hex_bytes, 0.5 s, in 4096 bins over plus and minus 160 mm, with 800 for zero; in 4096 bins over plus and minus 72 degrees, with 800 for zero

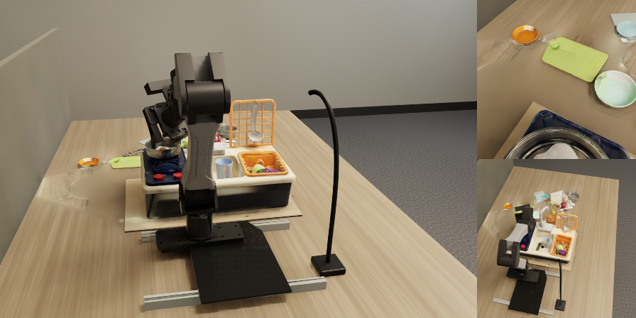R -205 453 1194, -53 62 58, 74 1 67, 57. Camera 597, 0 38 92, 100 -1 0

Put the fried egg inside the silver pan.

98D8086627E587E7CB39B
